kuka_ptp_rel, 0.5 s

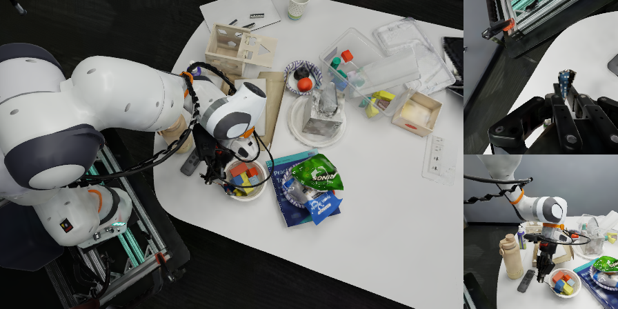R joints 3 11 -10 -136 -17 109 27, 323 -111 139, -61 -22 -76, 26 85 -46, 14. Camera 280 -306 1076, 15 23 -96, 84 -55 0

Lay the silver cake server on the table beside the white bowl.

PTP_REL {A1 0.37, A2 -8.39, A3 -0.08, A4 -3.94, A5 -0.48, A6 -2.65, A7 0.29}
GRIP(0.0)
